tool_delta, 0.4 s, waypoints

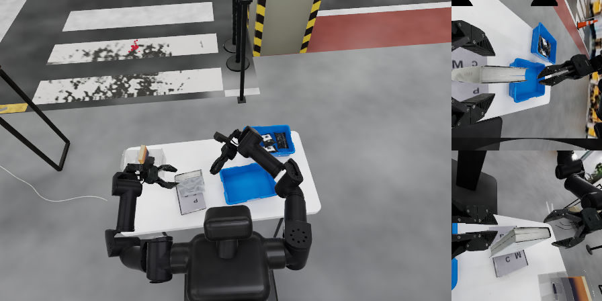R -91 1185 646, -59 68 -44, -19 41 89, 13. L -285 1194 615, 79 59 18, 22 0 -98, 76. Camera 1443, -2 84 55, 100 2 0

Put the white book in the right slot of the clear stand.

R500500500500500500499 L499500555500499500491
